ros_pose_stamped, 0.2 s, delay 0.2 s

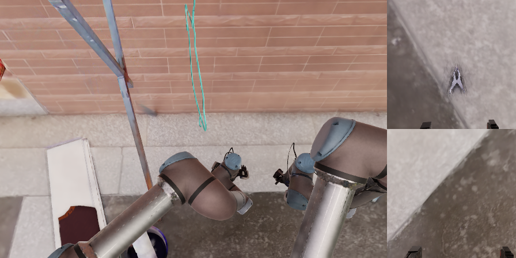R 480 -333 362, -1 0 -100, -74 -68 1, 75. L 576 -97 146, 0 0 -100, 88 -48 0, 56. Camera 82 73 1631, 49 0 -87, 1 -100 0
right_pose: {position: {x: 0.4798, y: -0.3332, z: 0.3624}, orientation: {x: 0.916, y: -0.402, z: -0.003, w: 0.003}}
right_gripper: {position: 0.0747}
left_pose: {position: {x: 0.5765, y: -0.0968, z: 0.1464}, orientation: {x: -0.860, y: -0.510, z: 0.000, w: 0.002}}
left_gripper: {position: 0.0557}

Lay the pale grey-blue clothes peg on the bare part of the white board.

right_pose: {position: {x: 0.4793, y: -0.3329, z: 0.3617}, orientation: {x: 0.916, y: -0.402, z: -0.003, w: 0.003}}
left_pose: {position: {x: 0.5914, y: -0.0718, z: 0.0932}, orientation: {x: -0.857, y: -0.516, z: 0.001, w: 0.002}}
left_gripper: {position: 0.0560}
